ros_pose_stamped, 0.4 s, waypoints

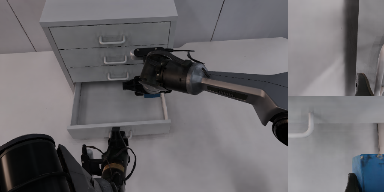R 391 -35 157, 48 -5 -88, -5 -100 3, 50. L 270 74 67, 83 -13 -55, 55 -4 84, 34. Camera 4 38 678, 56 -7 -82, -13 -99 0
right_pose: {position: {x: 0.3910, y: -0.0354, z: 0.1570}, orientation: {x: 0.968, y: -0.023, z: 0.248, w: 0.019}}
right_gripper: {position: 0.0500}
left_pose: {position: {x: 0.2697, y: 0.0739, z: 0.0675}, orientation: {x: 0.656, y: 0.586, z: 0.302, w: 0.368}}
left_gripper: {position: 0.0339}

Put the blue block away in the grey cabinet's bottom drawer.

right_pose: {position: {x: 0.3963, y: -0.0070, z: 0.1391}, orientation: {x: 0.968, y: -0.026, z: 0.250, w: 0.022}}
right_gripper: {position: 0.0086}
left_pose: {position: {x: 0.2695, y: 0.0741, z: 0.0671}, orientation: {x: 0.657, y: 0.585, z: 0.303, w: 0.367}}
left_gripper: {position: 0.0341}
